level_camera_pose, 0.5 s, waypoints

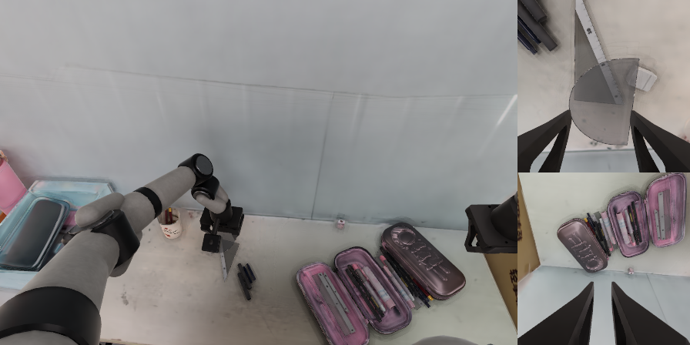R 366 472 291, -1 98 20, -100 -1 -1, 17. L -108 737 499, 1 100 0, -98 1 18, 59. Camera 792, -1 70 71, 100 2 0
R592618323499598520400499499017 L473684375501600500402501518059

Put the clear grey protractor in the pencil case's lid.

L512679347500600500401500489053
